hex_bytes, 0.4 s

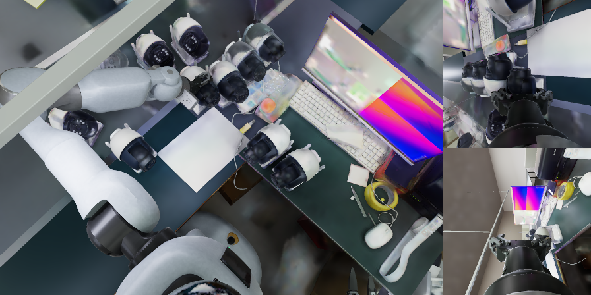R 371 867 -105, 6 -7 100, 0 100 7, 102. L -66 1061 515, 35 87 35, -65 50 -58, 102. Camera 1182, 0 96 26, 100 0 0

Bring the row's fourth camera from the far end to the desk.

8008008008008008000007F77FC76F800800800670
